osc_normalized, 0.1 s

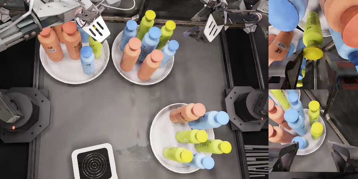R 254 -122 258, 31 46 -83, 83 -56 0, 65. L 258 194 189, 21 -25 -94, 78 63 1, 35. Camera -109 192 846, 23 -18 -96, -5 -98 17

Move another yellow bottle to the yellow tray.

[0.000, 0.000, 0.000, 0.000, 0.000, 0.000, -0.99, 0.004, 0.002, 0.107, 0.000, 0.000, 0.000, 1.00]
